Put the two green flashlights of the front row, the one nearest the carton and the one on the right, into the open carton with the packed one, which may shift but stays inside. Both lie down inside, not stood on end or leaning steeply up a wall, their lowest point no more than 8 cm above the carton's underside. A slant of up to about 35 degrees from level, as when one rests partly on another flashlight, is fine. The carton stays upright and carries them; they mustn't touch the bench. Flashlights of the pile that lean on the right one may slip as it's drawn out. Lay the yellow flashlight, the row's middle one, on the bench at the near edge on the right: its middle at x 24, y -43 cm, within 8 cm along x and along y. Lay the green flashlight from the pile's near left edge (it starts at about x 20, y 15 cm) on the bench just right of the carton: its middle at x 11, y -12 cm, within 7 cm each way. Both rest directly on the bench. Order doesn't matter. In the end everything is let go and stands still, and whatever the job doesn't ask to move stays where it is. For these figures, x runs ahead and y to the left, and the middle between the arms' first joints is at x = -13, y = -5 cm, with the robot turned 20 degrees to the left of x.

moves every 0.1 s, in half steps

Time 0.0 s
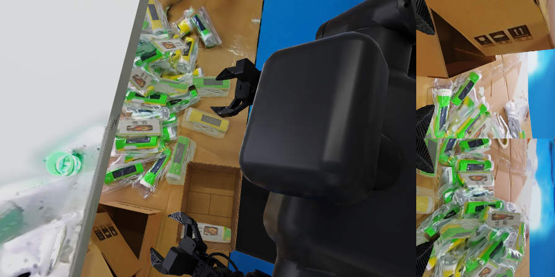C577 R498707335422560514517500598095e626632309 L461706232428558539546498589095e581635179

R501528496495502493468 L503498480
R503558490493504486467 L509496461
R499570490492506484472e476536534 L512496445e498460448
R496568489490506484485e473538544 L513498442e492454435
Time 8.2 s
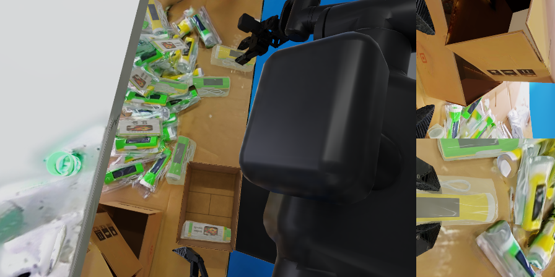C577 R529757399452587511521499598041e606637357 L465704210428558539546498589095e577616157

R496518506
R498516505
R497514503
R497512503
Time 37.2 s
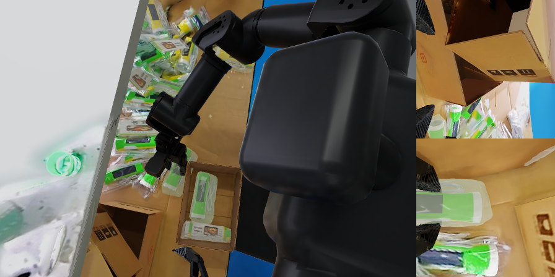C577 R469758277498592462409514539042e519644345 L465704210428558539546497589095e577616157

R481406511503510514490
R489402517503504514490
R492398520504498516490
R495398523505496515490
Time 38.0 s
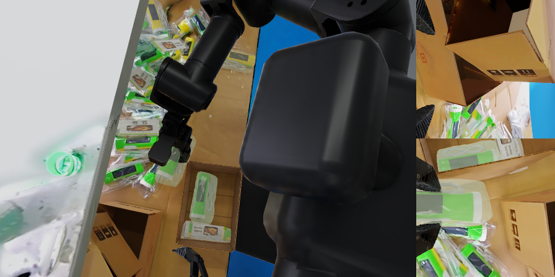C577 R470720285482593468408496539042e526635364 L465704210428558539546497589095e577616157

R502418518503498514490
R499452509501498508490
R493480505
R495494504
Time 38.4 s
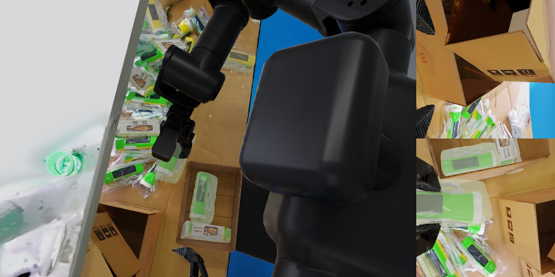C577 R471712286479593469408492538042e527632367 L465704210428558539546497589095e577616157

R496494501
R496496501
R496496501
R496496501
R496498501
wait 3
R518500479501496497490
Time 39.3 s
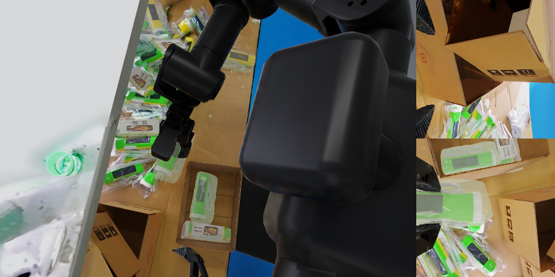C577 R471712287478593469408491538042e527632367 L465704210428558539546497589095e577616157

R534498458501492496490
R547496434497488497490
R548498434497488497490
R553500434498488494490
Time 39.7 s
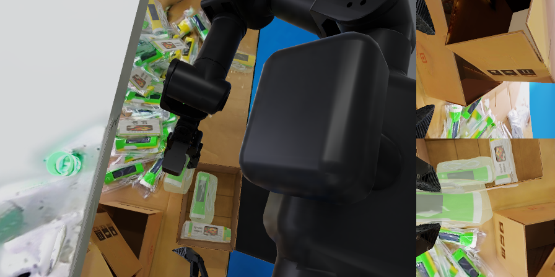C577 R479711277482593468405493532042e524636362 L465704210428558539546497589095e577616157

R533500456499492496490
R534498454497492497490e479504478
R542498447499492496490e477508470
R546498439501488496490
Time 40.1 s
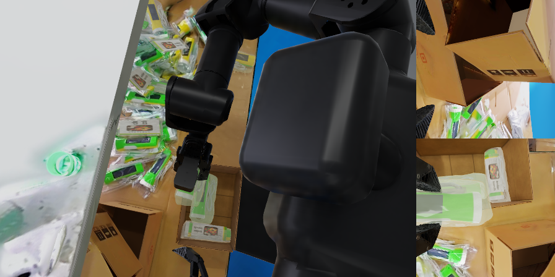C577 R486711267486593467404495526042e521638356 L465704210428558539546497589095e577616157

R526498461499492498490
R533500456499492496490
R543502448499492496490
R554498432496488495490e481516452
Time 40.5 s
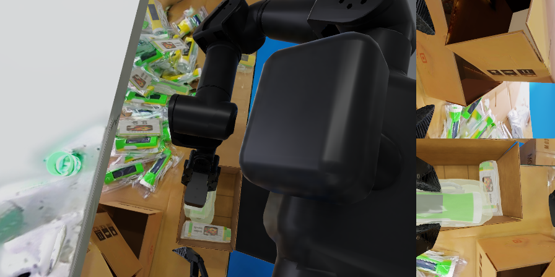C577 R492711260489594466402496521042e520642350 L465704210428558539546497589095e577616157

R536498457499492496490e476496475
R526514465501492497490
R531530461501492497490
R548536451499490496490
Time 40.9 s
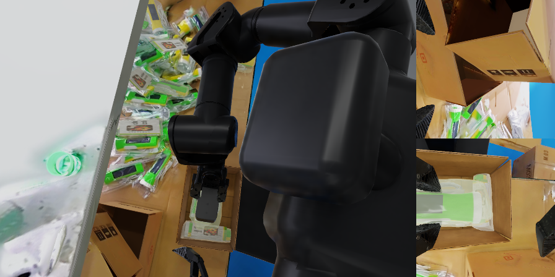C577 R500714250493593465401498515042e516643344 L465704210428558539546497589095e577616157

R538552469499494496490e486496486
R527568486e487490498
R512578509
R508548506
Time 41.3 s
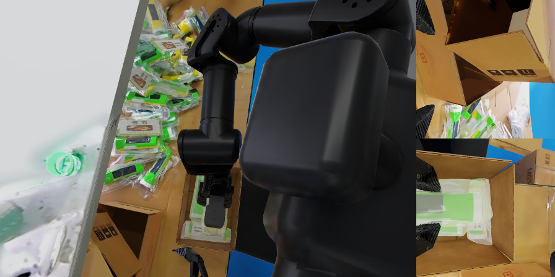C577 R504725246494593464401499513042e515643342 L465704210428558539546497589095e577616157

R513548506
R510562503
R516578509
R515550507
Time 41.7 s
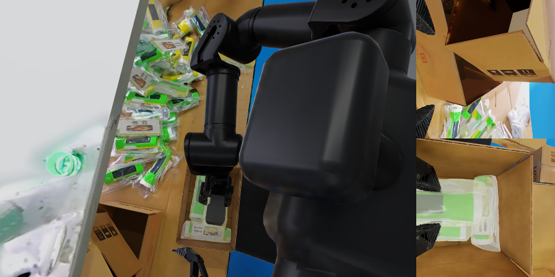C577 R505737248494593465401499513042e516644342 L465704210428558539546497589095e577616157

R515548505
R513562500
R517574507
R518550504e522522490
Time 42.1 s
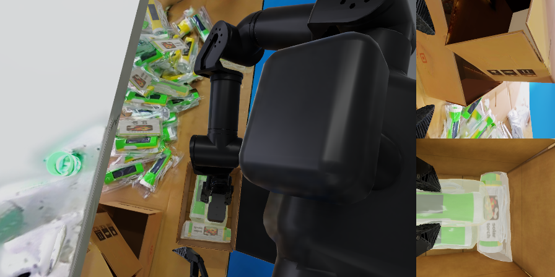C577 R506748249494593465401499513042e518646340 L465704210428558539546497589095e577616157

R513538500e524522489
R513536495
R511538502
R513530500
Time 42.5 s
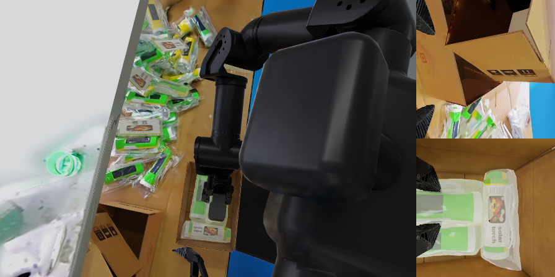C577 R506755249495593465401499513042e521649339 L465704210428558539546497589095e577616157

R510526499
R508520497
R508518499
R510516499e519514493
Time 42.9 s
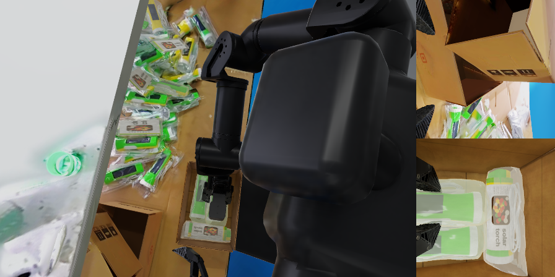C577 R507759249494593465401499513042e522650338 L465704210428558539546497589095e577616157

R510516499e521516493
R511518496
R506512500
R506504498500500500514
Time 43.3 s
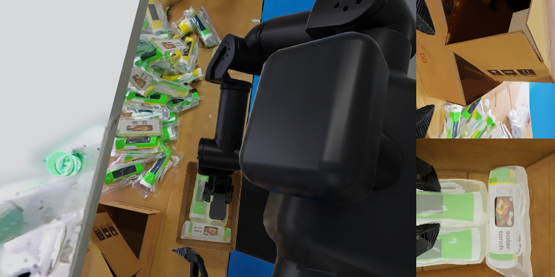C577 R507761249495594465401499513042e525652337 L465704210428558539546497589095e577616157

R507502495499500498511
R507502495499500498508
R506502498
R504502499
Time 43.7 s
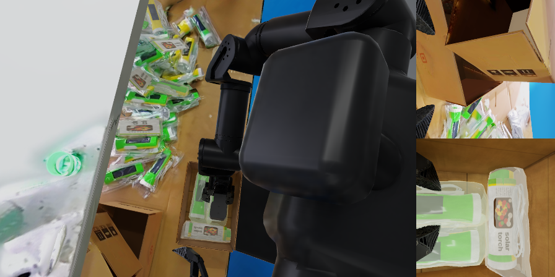C577 R508761249495593465401500513051e525652337 L465704210428558539546497589095e577616157

hold
hold
hold
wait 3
R499470496
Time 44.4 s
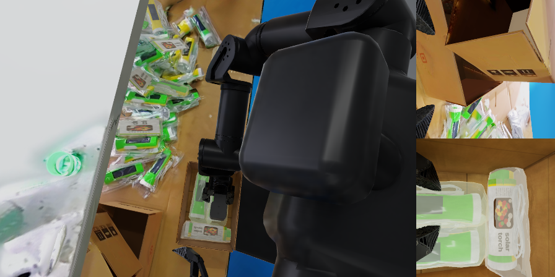C577 R508761249496594465401500513051e525652337 L465704210428558539546497589095e577616157

R495442493
R483408489
R478392493
R478384493498508507500e511500519
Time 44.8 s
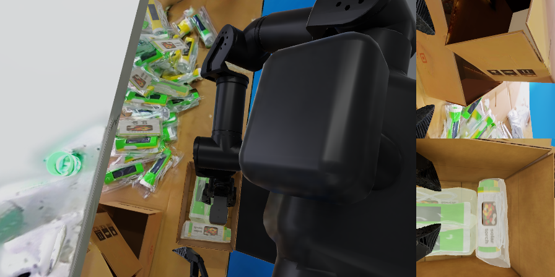C577 R507743247495594466401500514051e523650340 L465704210428558539546497589095e577616157

R483384495497514510500e532516512
R496386495494518508500
R493388498494518508500
R463408515494518508507
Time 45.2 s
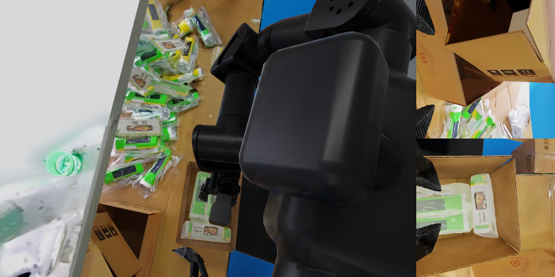C577 R505723249486593466403494524051e530654340 L465704210428558539546497589095e577616157

R435428527494520508507e485482522
R414462546499518509506
R415488547499514509500
R426500550501512508500
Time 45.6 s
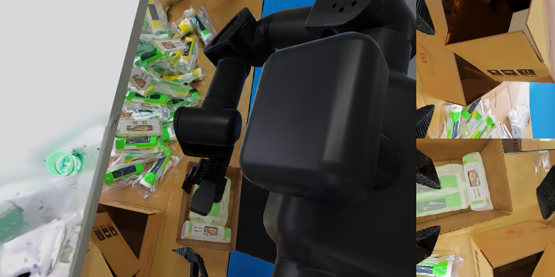C577 R491713254478591464407491536057e526649346 L465704210428558539546497589095e577616157

R456502537504508505500
R456500533501508504500e471460532
R443498535499510504500e467450539
R419500559505510509500
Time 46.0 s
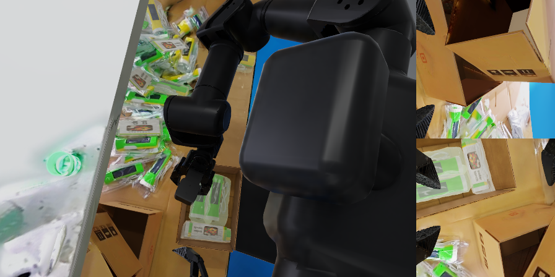C577 R481713260473590465410489542058e522642352 L465704210428558539546497589095e577616157

R451500537504506505500
R455504533502508506500
R444506535500510506500
R432508548500512506500e494474524
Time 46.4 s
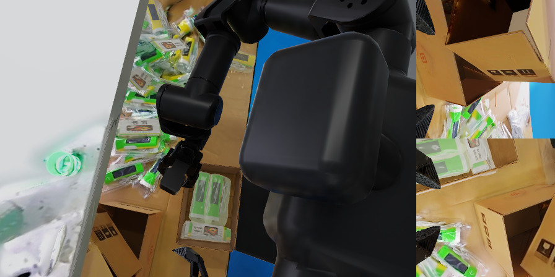C577 R471714266468589467413487547058e521639356 L465704210428558539546497589095e577616157

R458504532501508504500e491478516
R461522533503506503500
R456538531
R451548541503506503500
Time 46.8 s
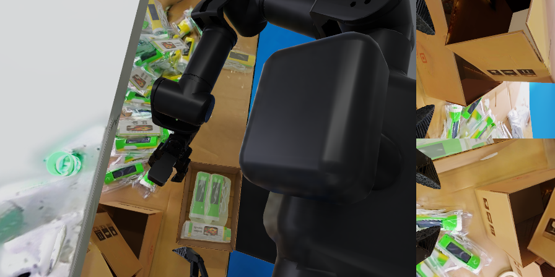C577 R462719271465588468415485550058e520636357 L465704210428558539546497589095e577616157

R461556533503506503500
R476566523
R485572516
R493546511
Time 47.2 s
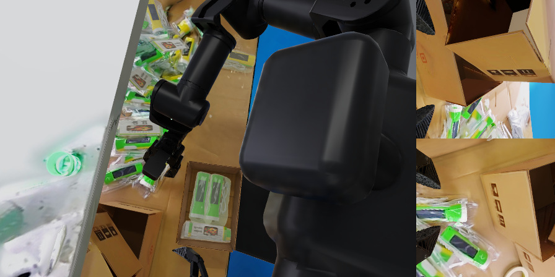C577 R456731276464588469416484552058e520638356 L465704210428558539546497589095e577616157

R491546512
R483556511
R485566518e509524478
R491546512e508520482
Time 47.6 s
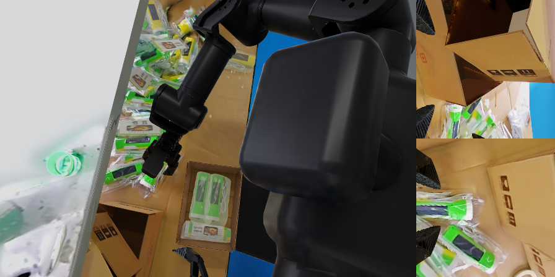C577 R453742278464588469416484552058e521641353 L465704210428558539546497589095e577616157

R492536507501500502500
R486530507
R491532510
R490526508
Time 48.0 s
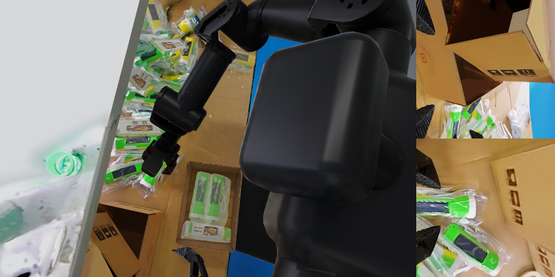C577 R451748279463588469416483551058e521643350 L465704210428558539546497589095e577616157

R492522507503500501500
R494518506
R495514504
R495514504
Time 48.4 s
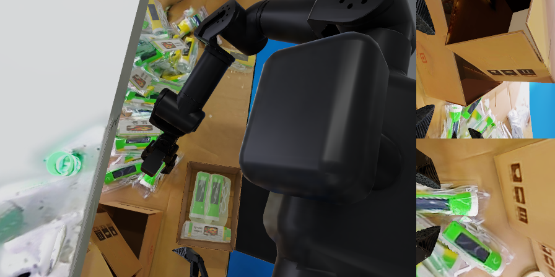C577 R449751280463588470416482551058e520644349 L465704210428558539546497589095e577616157

R495514504
R495514504501500502500
R497508503
R501504504
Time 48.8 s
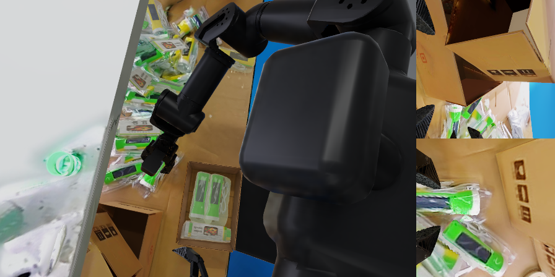C577 R449753281462588470416481551058e520644347 L465704210428558539546497589095e577616157

hold
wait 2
R496518499
R495532498
R501536496
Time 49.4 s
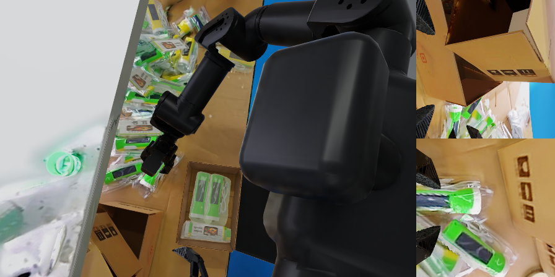C577 R447757281461587470416481551058e520646345 L465704210428558539546497589095e577616157

R500530494
R499524496
R501520497
R501518497
